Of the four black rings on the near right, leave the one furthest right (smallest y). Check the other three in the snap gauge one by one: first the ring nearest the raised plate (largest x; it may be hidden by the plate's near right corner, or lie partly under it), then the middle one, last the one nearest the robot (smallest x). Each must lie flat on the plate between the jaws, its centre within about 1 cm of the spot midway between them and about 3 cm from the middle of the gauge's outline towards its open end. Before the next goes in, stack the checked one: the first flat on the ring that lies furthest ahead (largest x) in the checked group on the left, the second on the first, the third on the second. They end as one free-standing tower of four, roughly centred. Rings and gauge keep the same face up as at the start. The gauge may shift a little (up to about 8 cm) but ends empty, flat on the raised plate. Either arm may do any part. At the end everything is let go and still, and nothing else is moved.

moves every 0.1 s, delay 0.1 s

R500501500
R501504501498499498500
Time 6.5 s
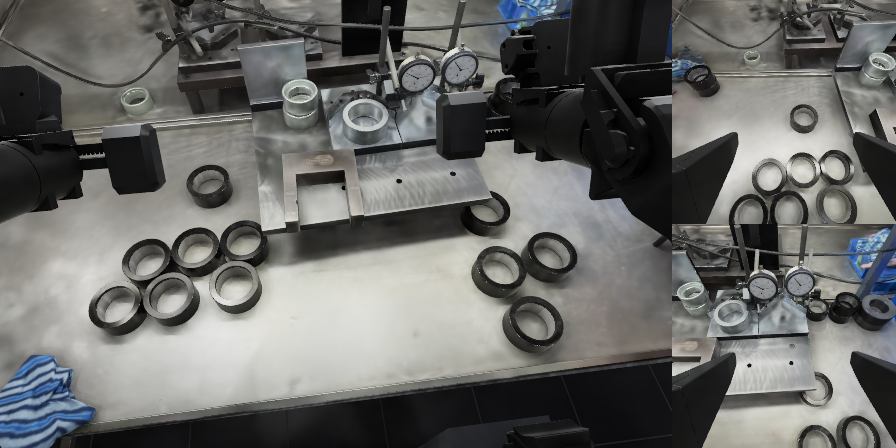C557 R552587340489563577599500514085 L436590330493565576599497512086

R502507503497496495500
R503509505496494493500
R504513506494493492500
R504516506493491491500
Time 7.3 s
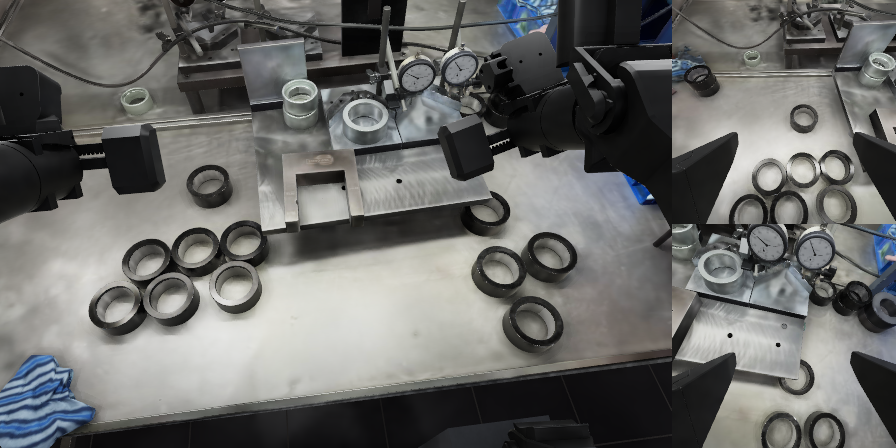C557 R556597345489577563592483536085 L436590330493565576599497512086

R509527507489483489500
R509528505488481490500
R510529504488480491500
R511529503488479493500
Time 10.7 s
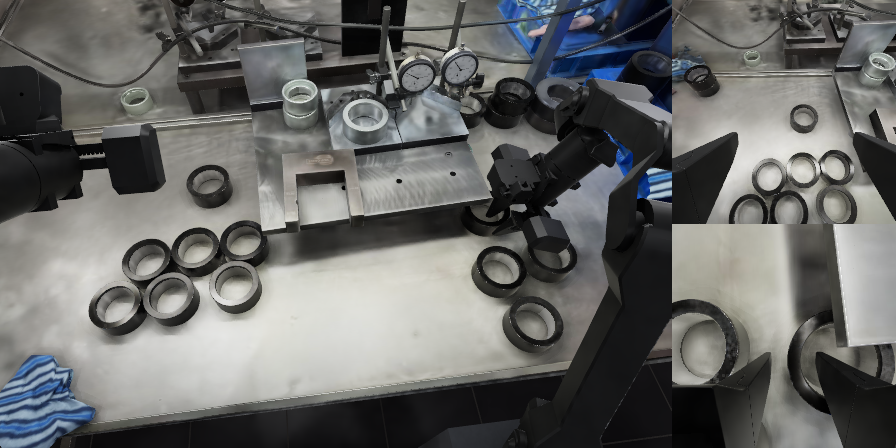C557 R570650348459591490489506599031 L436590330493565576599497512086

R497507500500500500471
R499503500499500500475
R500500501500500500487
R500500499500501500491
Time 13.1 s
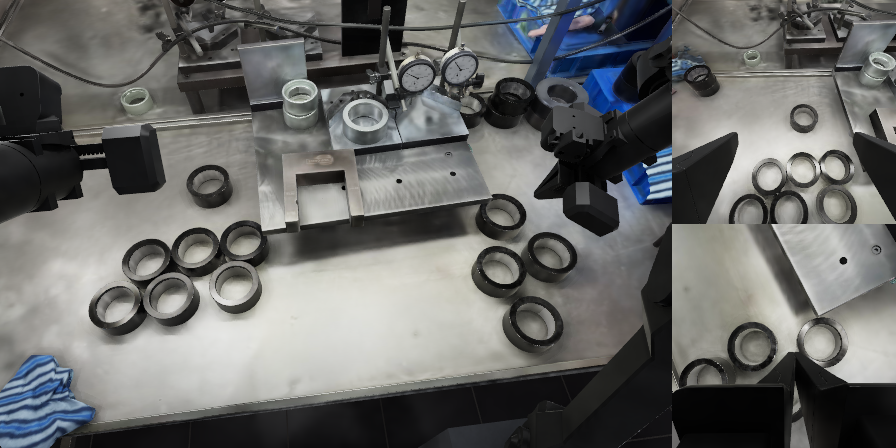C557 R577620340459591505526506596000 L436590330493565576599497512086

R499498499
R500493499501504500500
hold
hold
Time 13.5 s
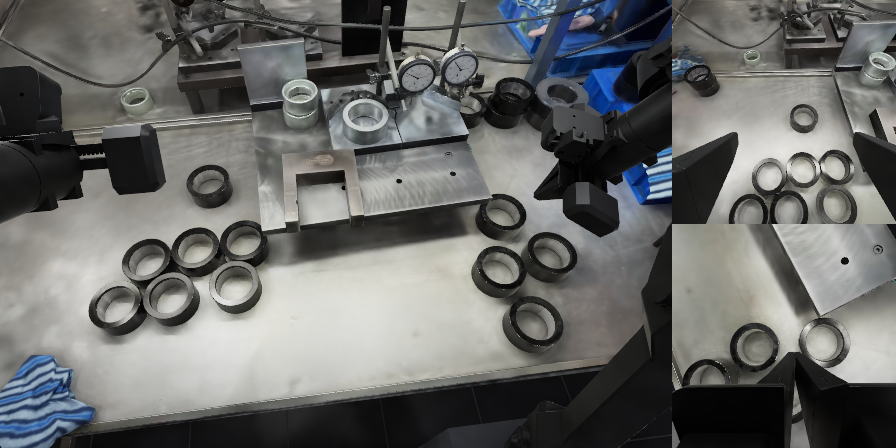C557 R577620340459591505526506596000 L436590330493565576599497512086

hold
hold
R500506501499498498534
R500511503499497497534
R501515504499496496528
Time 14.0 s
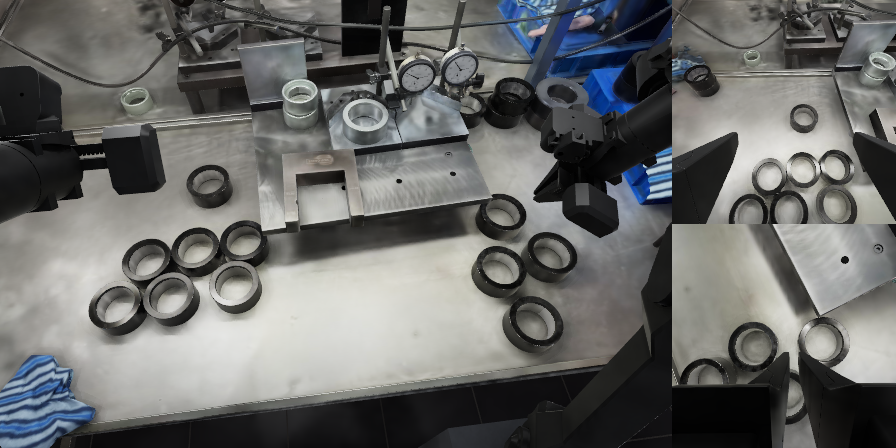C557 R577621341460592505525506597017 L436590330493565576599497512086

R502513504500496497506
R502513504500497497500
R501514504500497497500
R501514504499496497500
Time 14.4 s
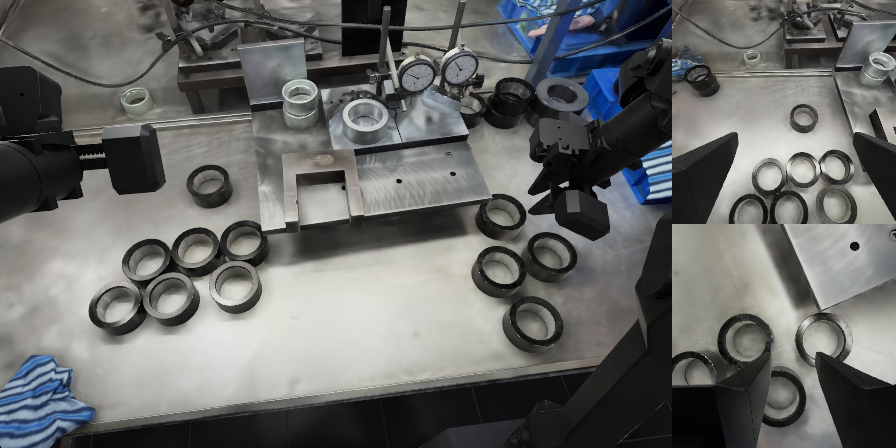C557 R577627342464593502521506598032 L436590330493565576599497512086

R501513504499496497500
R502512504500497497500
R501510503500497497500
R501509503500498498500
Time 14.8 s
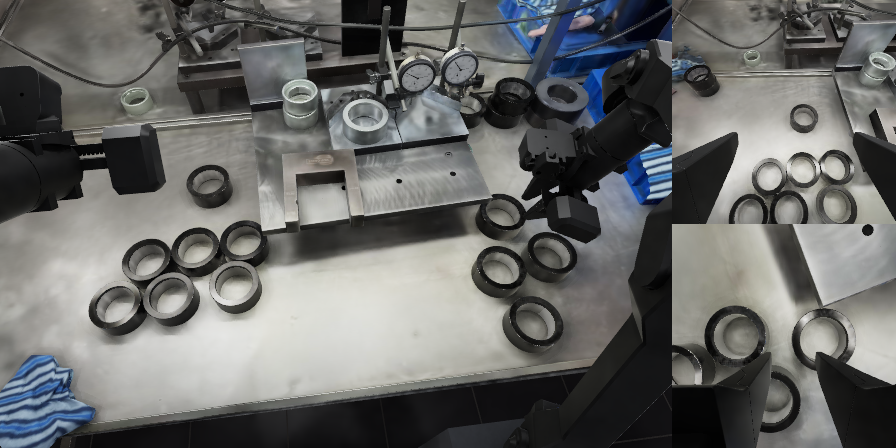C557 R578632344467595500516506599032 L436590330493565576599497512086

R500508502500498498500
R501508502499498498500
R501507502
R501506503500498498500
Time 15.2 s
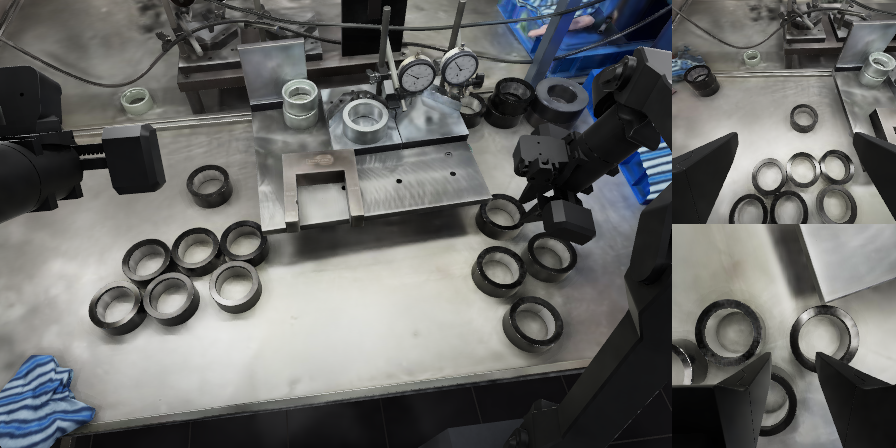C557 R578635345470595498514506599032 L436590330493565576599497512086

R501504501
R501503501
R501504501
R501504501500499499500
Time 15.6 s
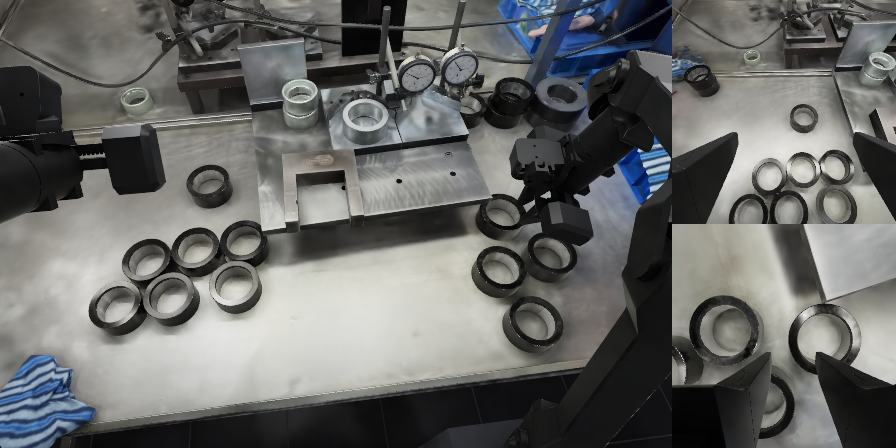C557 R578636345471596498512506599032 L436590330493565576599497512086

R501505501
R501505502500498499500
R500505502
R500504502500498498500
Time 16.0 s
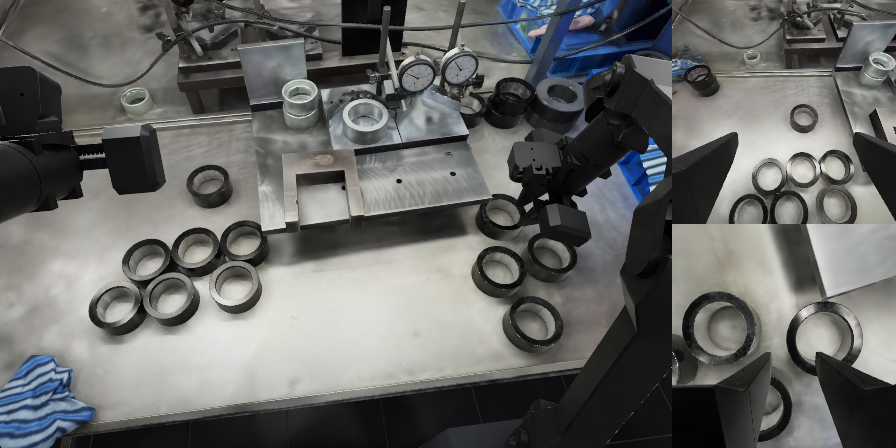C557 R578638346472596497510506599032 L436590330493565576599497512086

R501504501
R501505501
R500505501499499499500
R500505501
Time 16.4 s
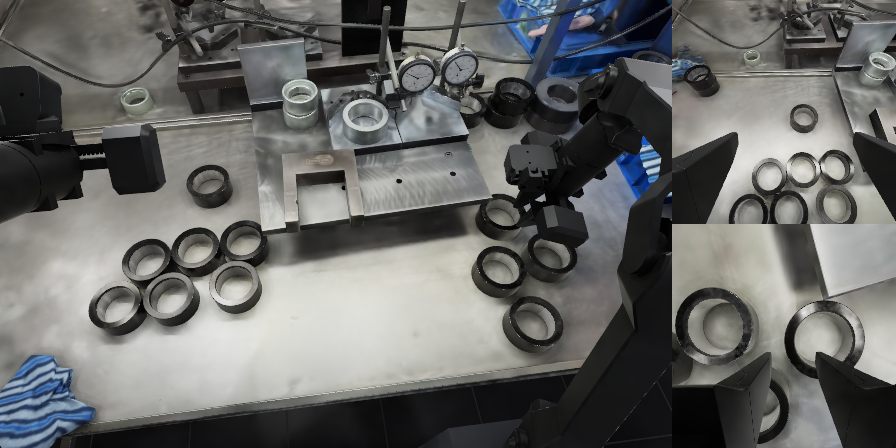C557 R578640346474596496509506599032 L436590330493565576599497512086

R501503501
hold
hold
hold
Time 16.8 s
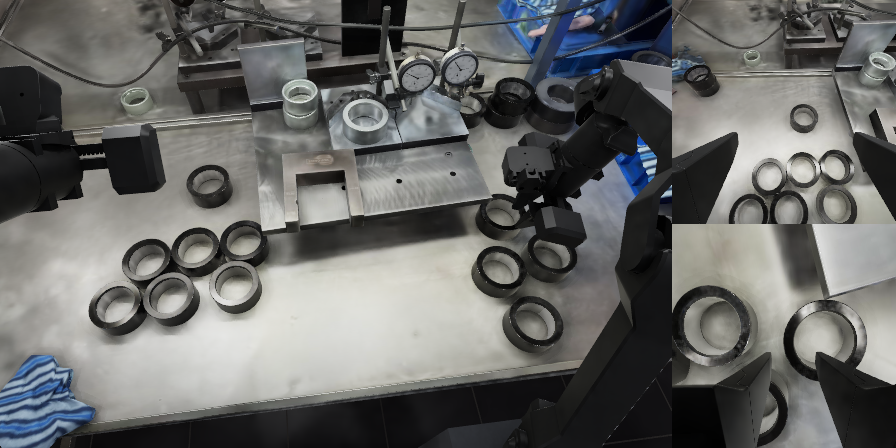C557 R578641346475597496508507599032 L436590330493565576599497512086

hold
R499505500
R497508500
R497510499
R496511500
R496511500
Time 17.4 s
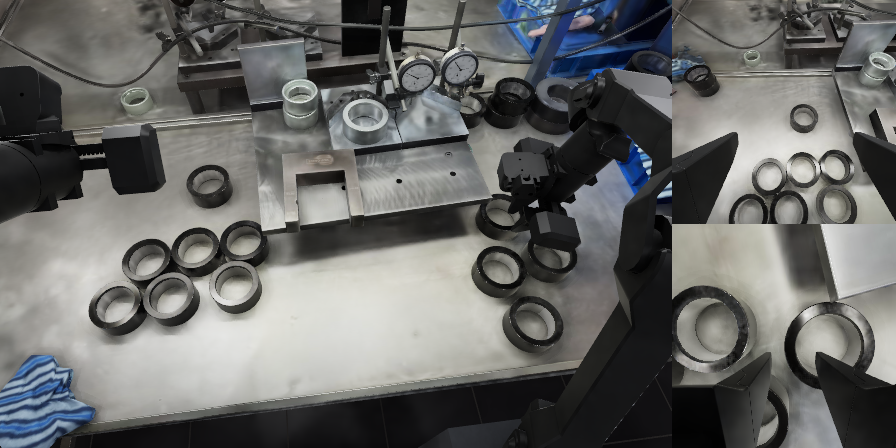C557 R577644346475597496508506599032 L436590330493565576599497512086

R497511500
R497511500
R497511500
R497511500500500500496
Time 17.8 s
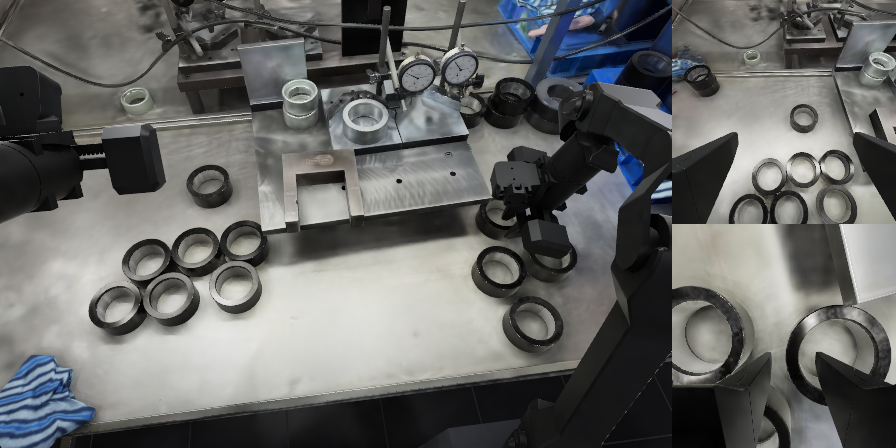C557 R576648346475597496508506599032 L436590330493565576599497512086

R497510501
R498506500500500500469
R499502500500500500475
R500500500500500500487
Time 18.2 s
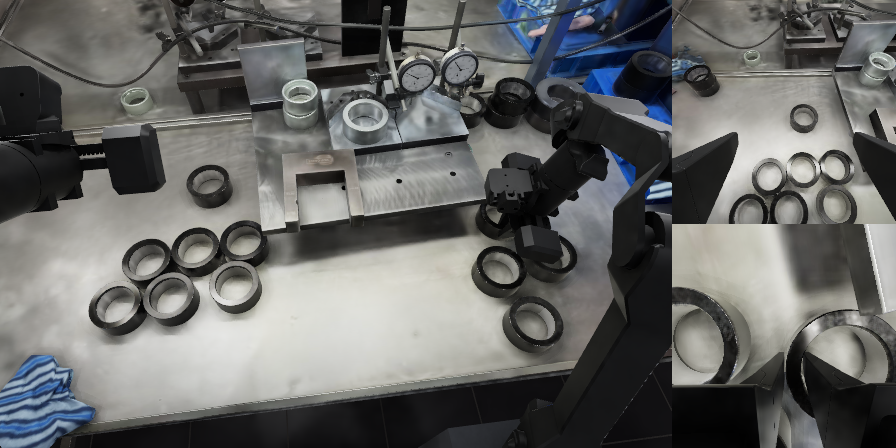C557 R575652346475597496507506600012 L436590330493565576599497512086

R500500500500500500491
R500500500500500500491
R500500500500500500491
R506494498
R510489496
R510477496
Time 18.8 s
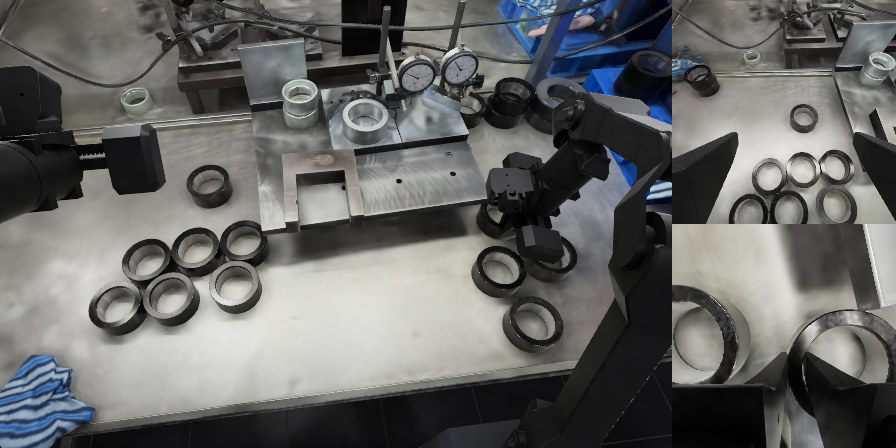C557 R576651346475597496508507599010 L436590330493565576599497512086

R507466496501501500492
R498462484501508500492
R490463471501515500492
R486468463500519500492
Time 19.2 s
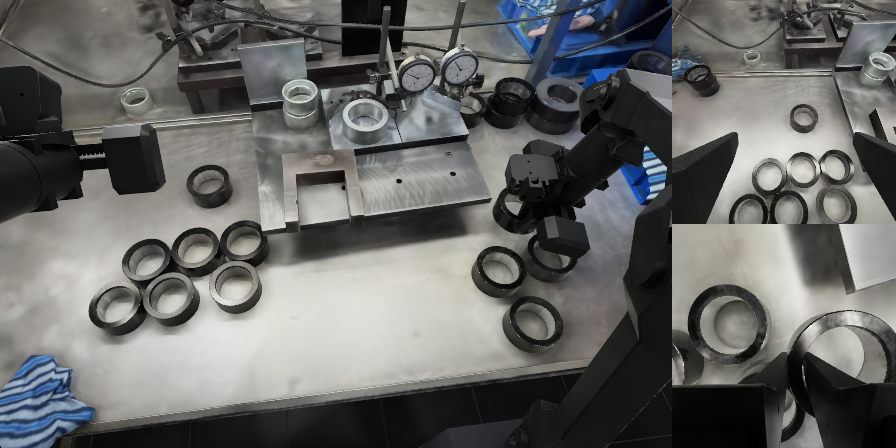C557 R577639340475597497514507599009 L436590330493565576599497512086

R485470462500519500492
R485471463500519500492
R486472463501518500492
R489478472501514500492
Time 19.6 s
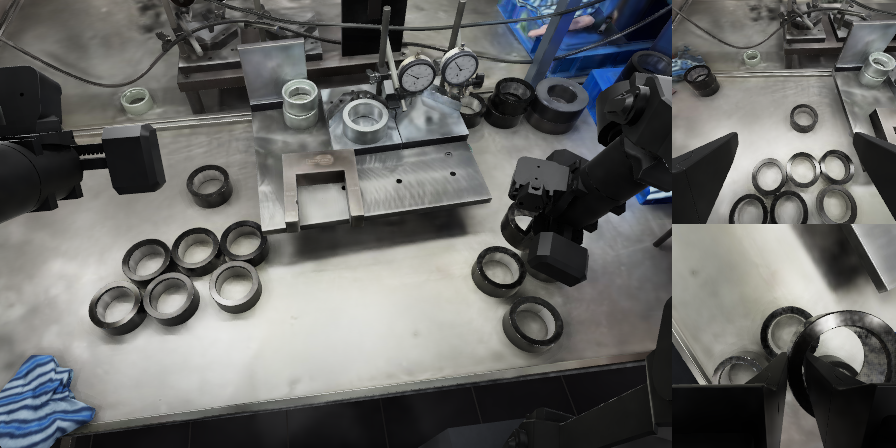C557 R572627325476597504540507591009 L436590330493565576599497512086

R493484480501510500492
R496491491501505500492
R499496497
hold
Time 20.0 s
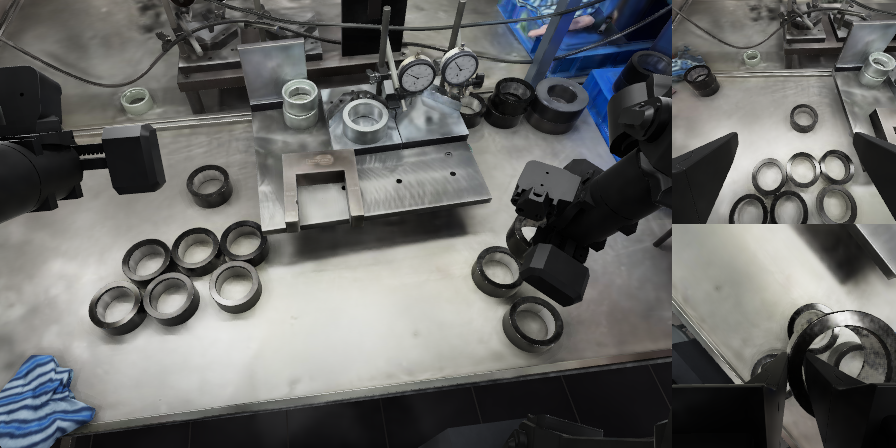C557 R569621317477597507551506586009 L436590330493565576599497512086

hold
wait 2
R497499502500499499492
R490498506500496499492
R479496512500492500492
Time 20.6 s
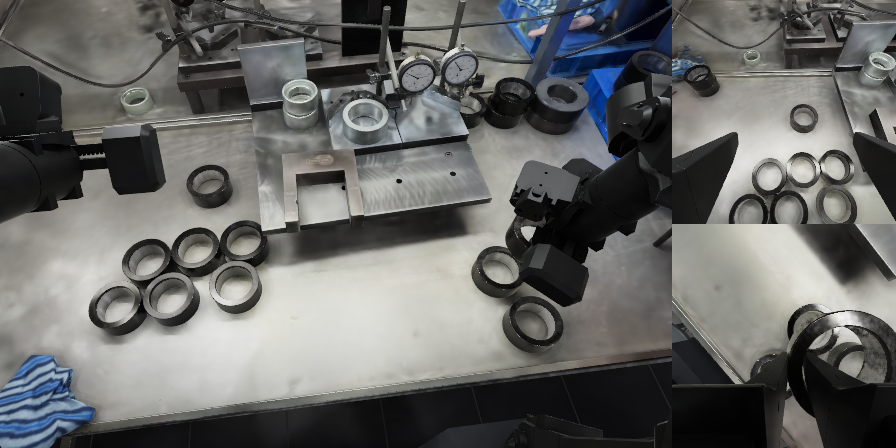C557 R569621318478597507550505587009 L436590330493565576599497512086

R469495515500489500492
R459495516500486500492
R449495515500484500492
R440494512500482500492
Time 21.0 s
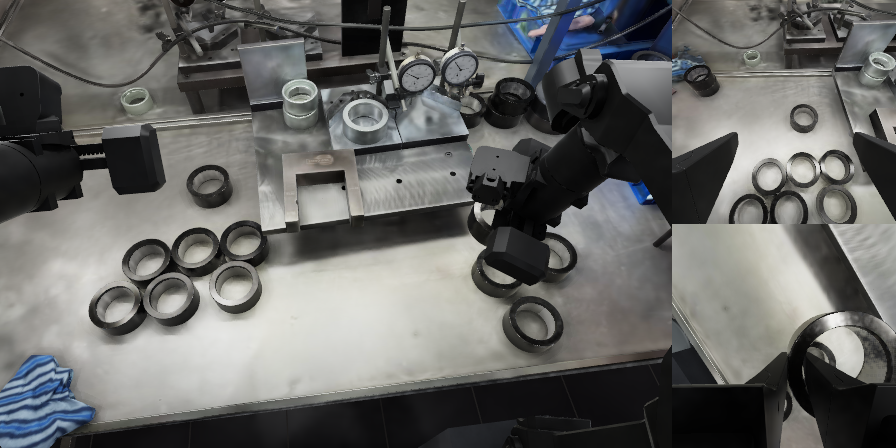C557 R555619324477597503535505594009 L436590330493565576599497512086

R435494508500481500492
R432495502500481500492
R432497495500482500492
R435498489500483500492
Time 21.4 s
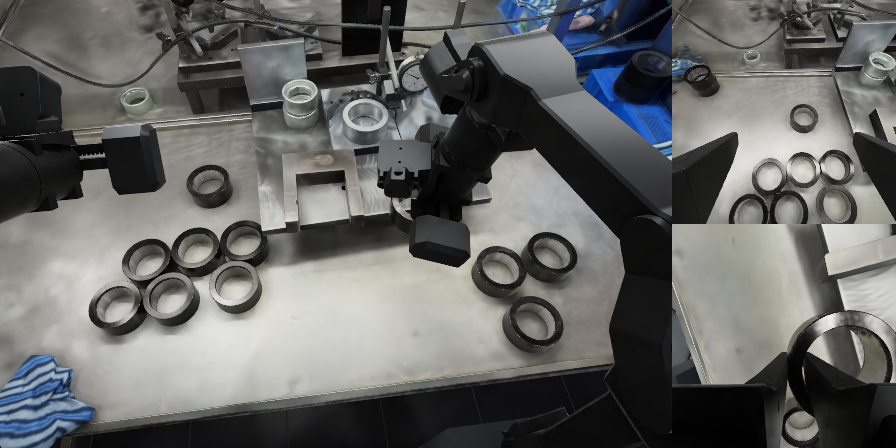C557 R529618328477597497509505599009 L436590330493565576599497512086

R442498486500485500492
R451498485500487500492
R464499486500490500492
R479499492500495500492
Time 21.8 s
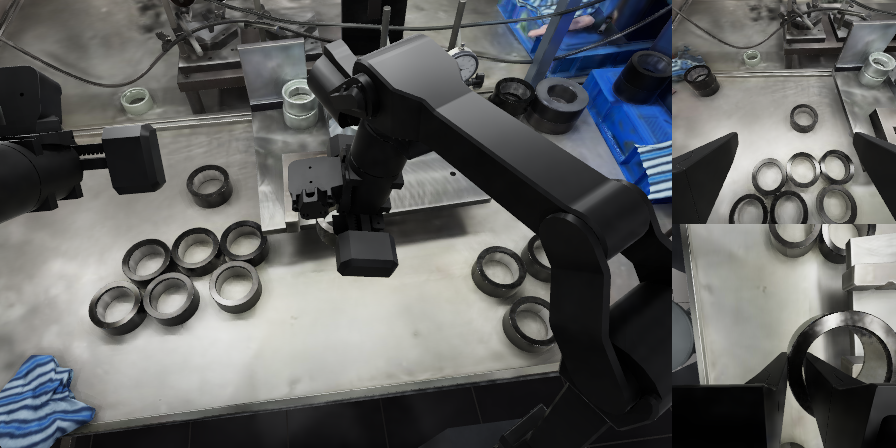C557 R506618323478597492489506599009 L436590330493565576599497512086

R492499498
hold
hold
hold
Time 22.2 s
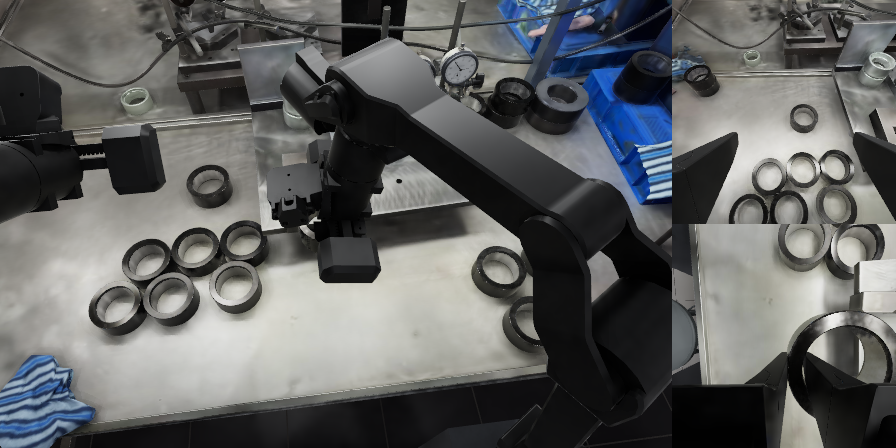C557 R503618321479597491487506599009 L436590330493565576599497512086

hold
R500505500
R500510500
R499514500
R499513500
R500513501
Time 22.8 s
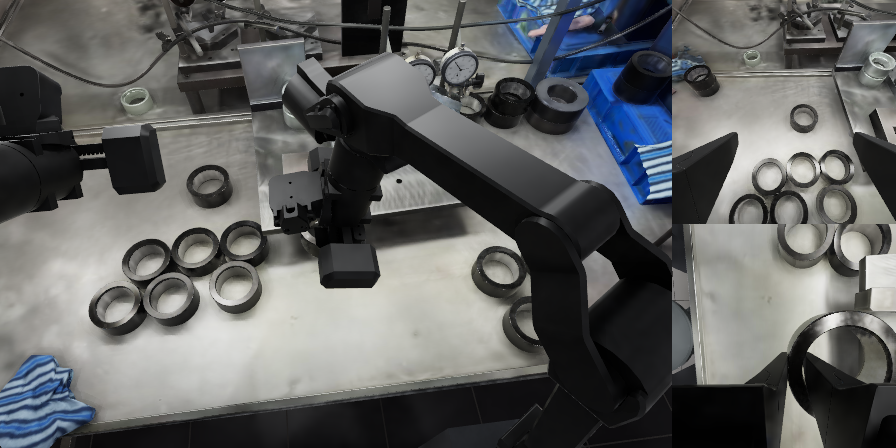C557 R503622321479597491487506599009 L436590330493565576599497512086

R499513502
R499512504
R499511507
R499508510
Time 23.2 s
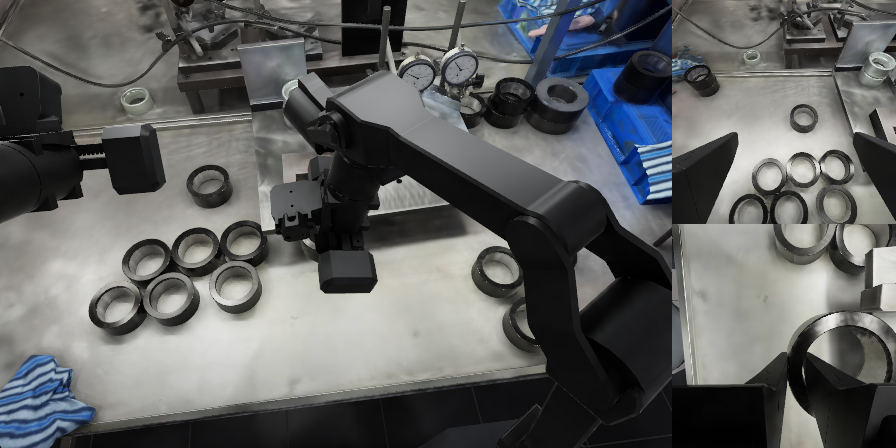C557 R502626322479597491487506599009 L436590330493565576599497512086

R499505512
R499502513
R498501513
R499500513
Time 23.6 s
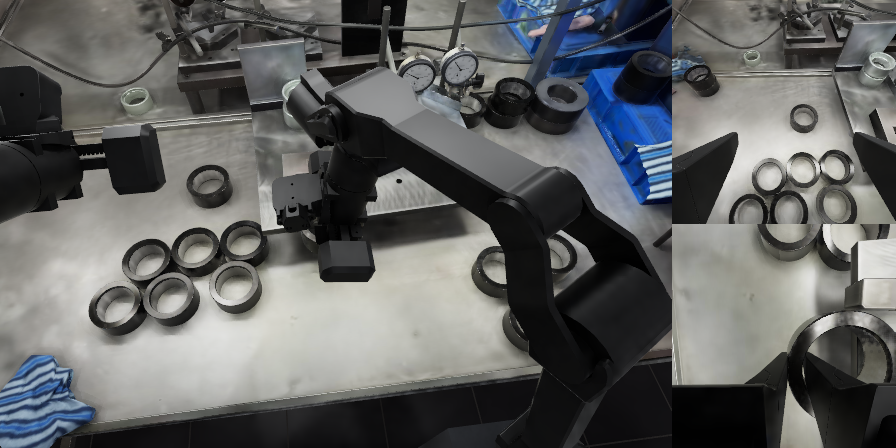C557 R502628327479597492487506599009 L436590330493565576599497512086

R499500513
R499500513
R499501513
R499500514
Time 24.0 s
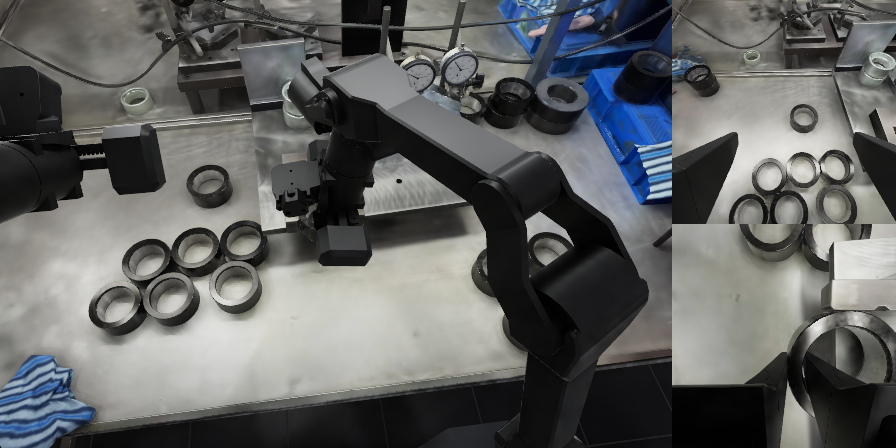C557 R501629332479597491487506599009 L436590330493565576599497512086

R499500513
R499503511
R499505509
R500504504500500500526
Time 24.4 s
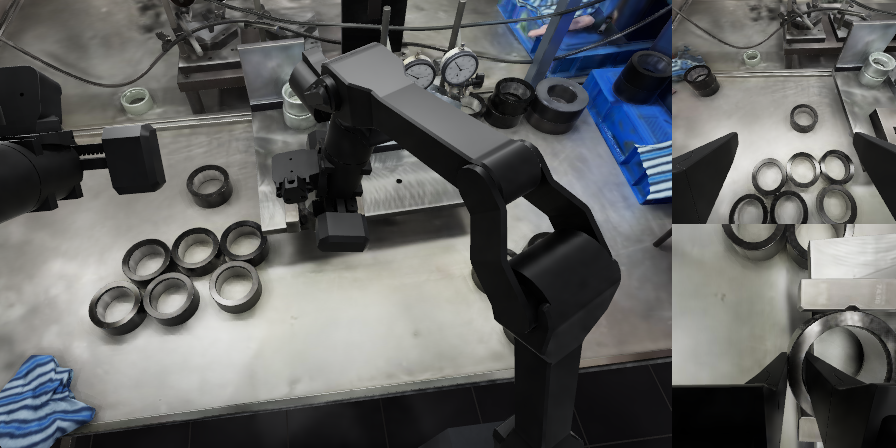C557 R501630337479597491487506599009 L436590330493565576599497512086

R500501501500500500526
R500501500500500500523
hold
R500502499
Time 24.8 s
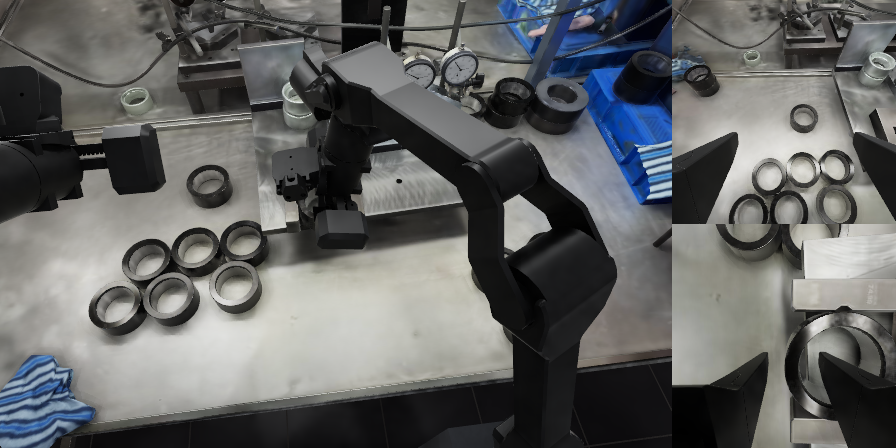C557 R501629338478597492487505599035 L436590330493565576599497512086

R501502499
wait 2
R500492500
R500483500
R507474494500500504500
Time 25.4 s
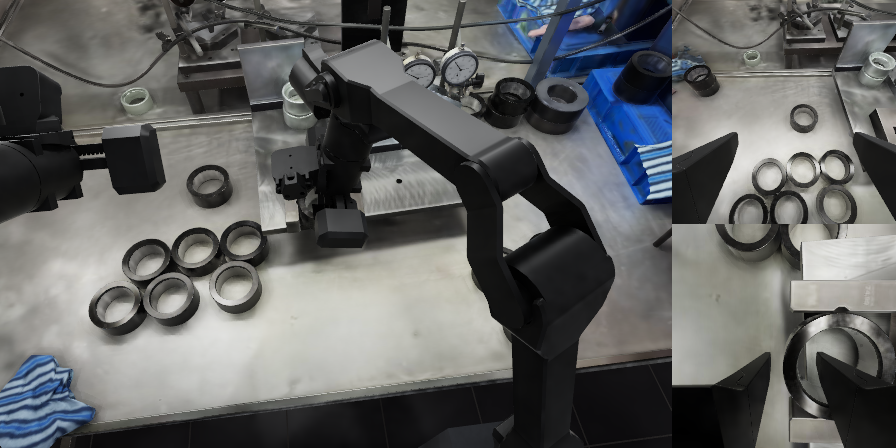C557 R501628339478597492487505599034 L436590330493565576599497512086

R515471487499499508500
R516477487499500508500
R513485489499500507500
R506494494500500503500
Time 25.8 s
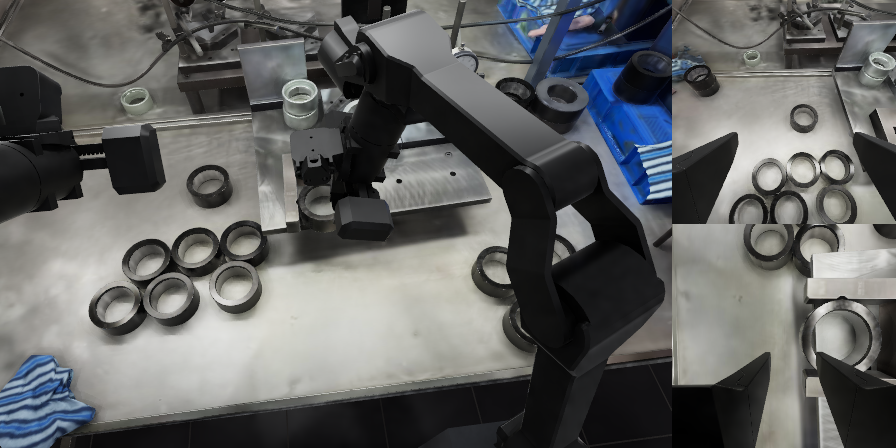C557 R506618334470595490486506599034 L436590330493565576599497512086

R502498498
hold
hold
hold
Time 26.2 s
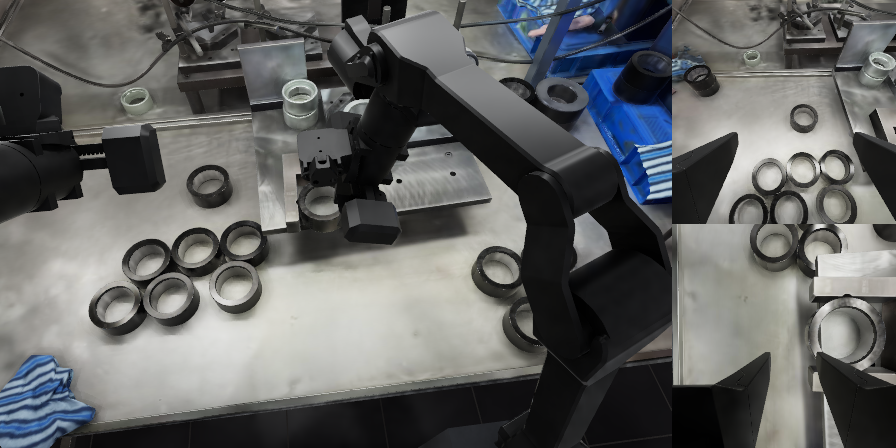C557 R507618333469594490486505599034 L436590330493565576599497512086

hold
R506501501500501500500
R522505505500505499500
R541511508500509499500
R559517508500514498500
R571523503500517497500
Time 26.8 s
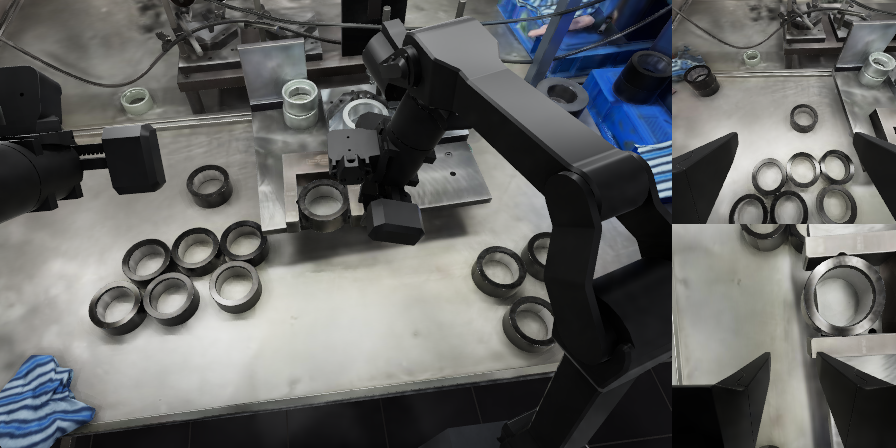C557 R519620335469595493495506600034 L436590330493565576599497512086

R578527494500519496500
R578529484500519496500
R573529476499519496500
R562528471499518497500
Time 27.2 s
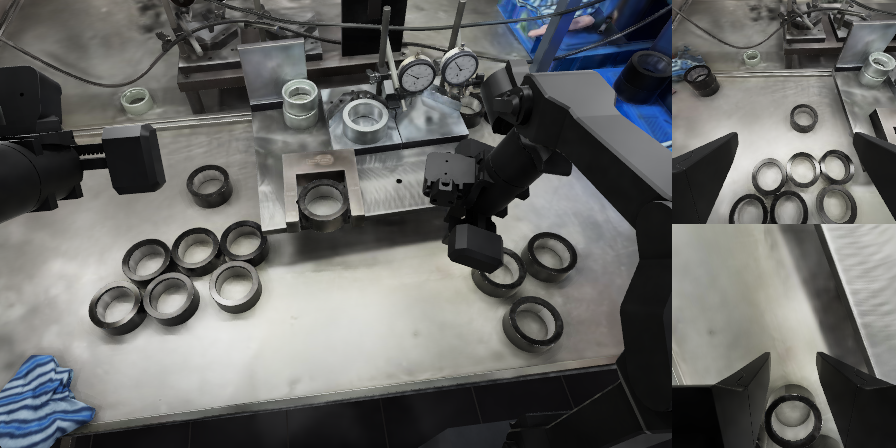C557 R549630330472596501522505597034 L436590330493565576599497512086

R549525470499515497500
R534520474499511498500
R520512484499507499500
R508505494
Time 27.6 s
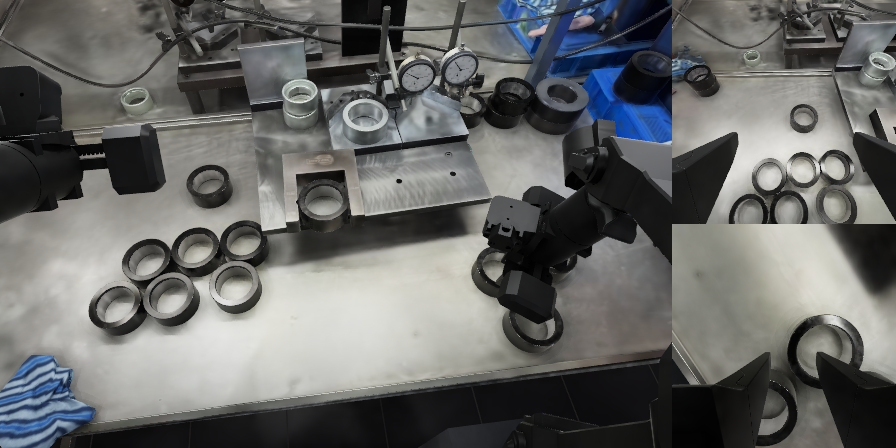C557 R567639319476597504540506591034 L436590330493565576599497512086

R501501499
hold
hold
hold
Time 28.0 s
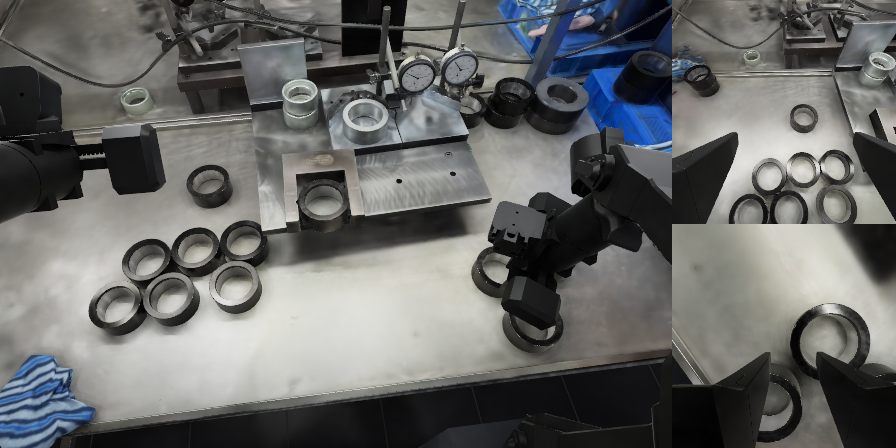C557 R568639318476597505541506591034 L436590330493565576599497512086

hold
L504502502499503501500
L516509509495510503500
L534518516491521505500
L550527520488531507500
L562534520487538508500
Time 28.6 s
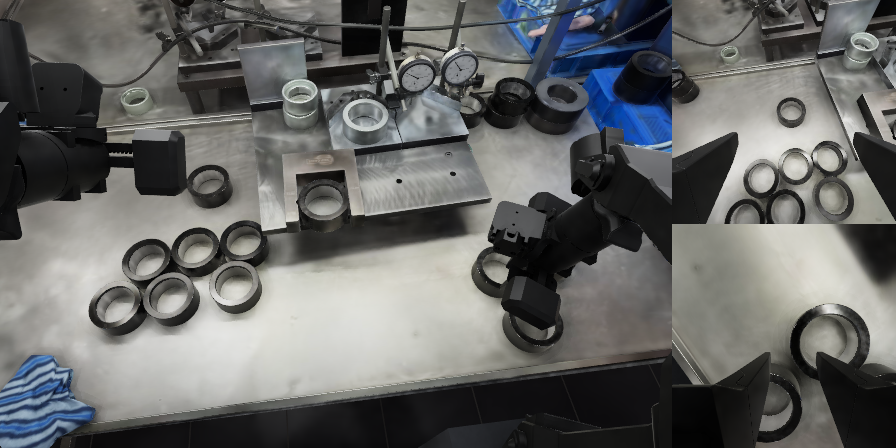C557 R568639318476597505541506591034 L445595335504571570600502493086

L571540516487542508500
L577543509488545507500
L576543502489545505500
L571541495490542503500
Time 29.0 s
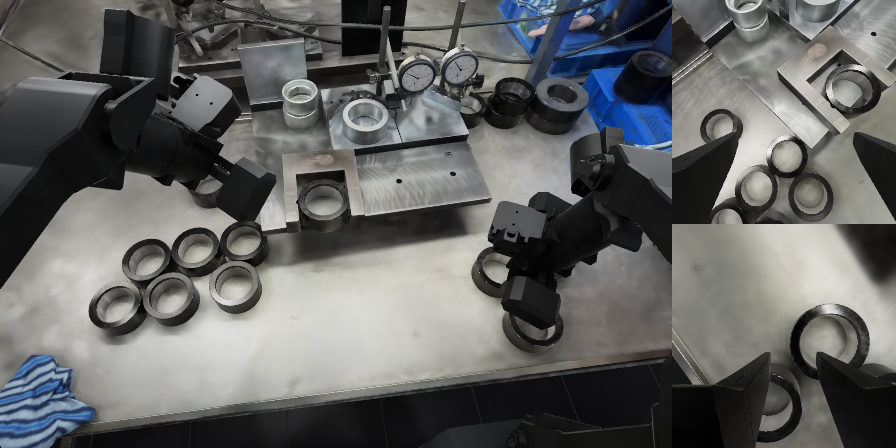C557 R568639318476597505541506591034 L473611341532583545578504438086

L561536491492535502500
L546528490495527501500
L528517493497516500500
L511506497499507500500
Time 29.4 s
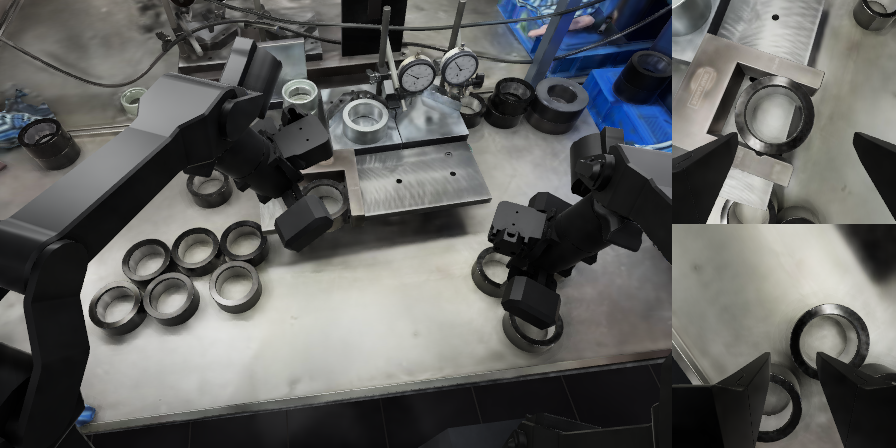C557 R568639318476597505541506591034 L496625338545587519543498410086

L503500499
hold
hold
hold
R500505501 L503504500500500500460
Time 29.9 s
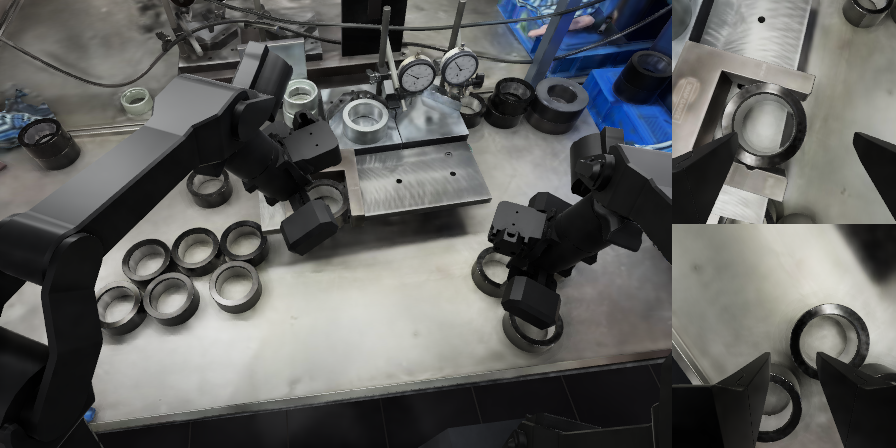C557 R568639318476597505541506591034 L497626338546587517540497408086

R500510502 L506508499500500500460
R499513502 L508511499500500500461
R499513502 L509512500500500500483
R499513502 L508513501
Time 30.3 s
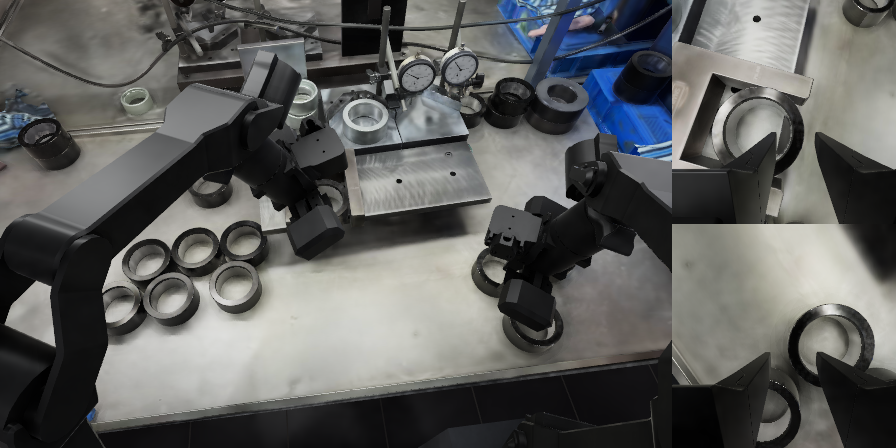C557 R568643319476597505541506591034 L500628337546587517540497408030

R498514502 L507512502
R497514501 L506513502500500500494
R497514501 L505512502500500500494
R497513501500500500495 L503508501
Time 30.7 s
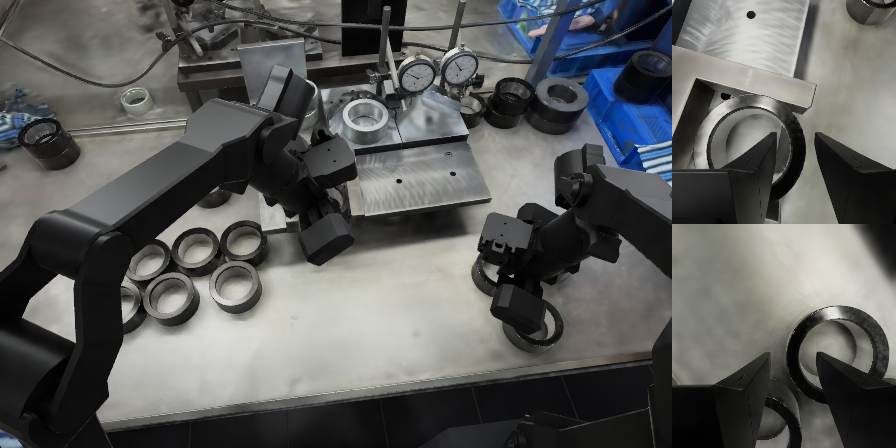C557 R567648319476597505541506591034 L503633338546587517539498408027

R497512502500500500495 L501503500
R498508501500500500469 L500500500499499500473
R499503500500500500476 L500500500499499500473
R500501499500500500486 L500500500500500500486
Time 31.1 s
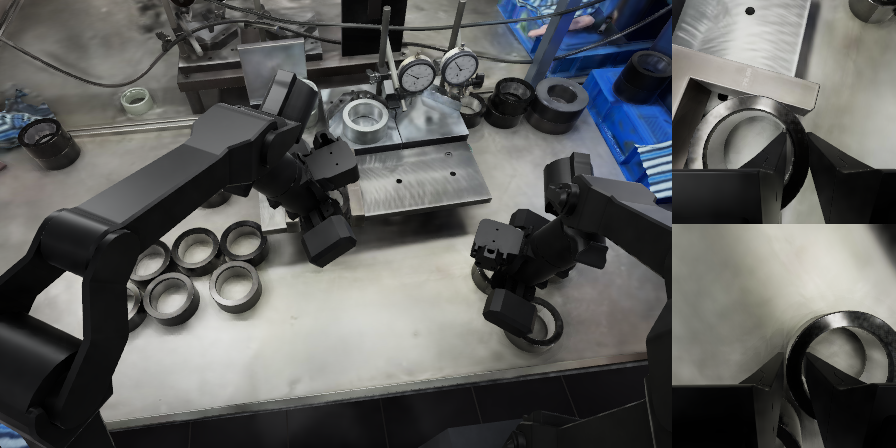C557 R566652320476597505541505591012 L503634338545587517540497408012

R500501499500500500491 L501500499500501500489
R500500500500500500492 L500501499500500500489
R500500500499500500492 L500500500500500500489
R500485500 L500492500
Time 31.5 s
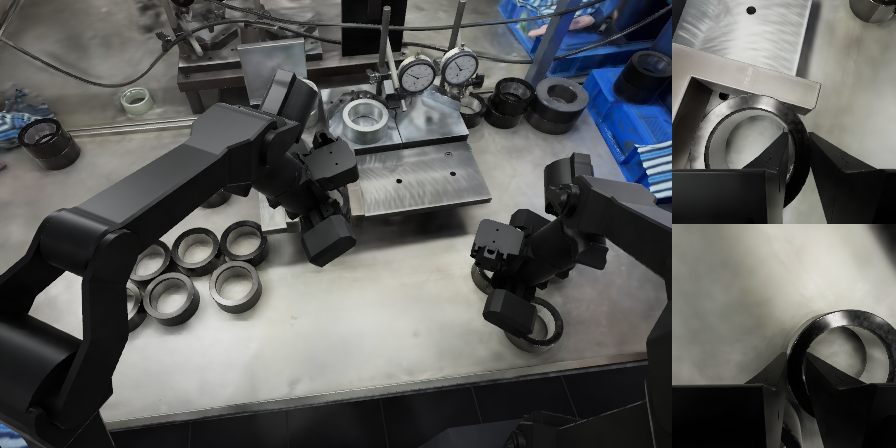C557 R566652320476597505541505591010 L503634338545587517540498408011

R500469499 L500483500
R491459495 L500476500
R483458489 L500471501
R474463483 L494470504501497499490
